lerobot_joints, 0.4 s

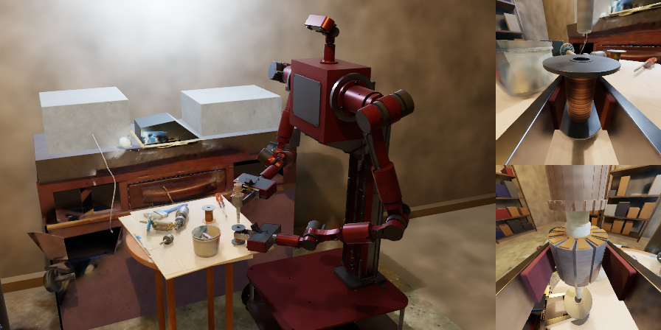R joints 104 -91 -136 -95 -19 29 27, 392 65 187, 81 56 -18, 57 -82 1, 47. L joints -71 -85 137 -87 -9 -16 19, 395 72 44, 71 -70 -8, -71 -71 -1, 27. Camera 942 1680 950, -32 -88 -34, -94 34 0
{"right_j1.pos": 104.0, "right_j2.pos": -91.1, "right_j3.pos": -136.4, "right_j4.pos": -94.7, "right_j5.pos": -19.1, "right_j6.pos": 28.7, "right_j7.pos": 27.5, "right_grip.pos": 51, "left_j1.pos": -71.0, "left_j2.pos": -84.6, "left_j3.pos": 137.4, "left_j4.pos": -87.5, "left_j5.pos": -9.3, "left_j6.pos": -15.5, "left_j7.pos": 19.5, "left_grip.pos": 29}

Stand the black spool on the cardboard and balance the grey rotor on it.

{"right_j1.pos": 103.5, "right_j2.pos": -91.1, "right_j3.pos": -136.2, "right_j4.pos": -93.9, "right_j5.pos": -19.7, "right_j6.pos": 27.6, "right_j7.pos": 27.9, "right_grip.pos": 1, "left_j1.pos": -71.2, "left_j2.pos": -84.7, "left_j3.pos": 137.4, "left_j4.pos": -86.9, "left_j5.pos": -9.5, "left_j6.pos": -15.6, "left_j7.pos": 19.2, "left_grip.pos": 24}
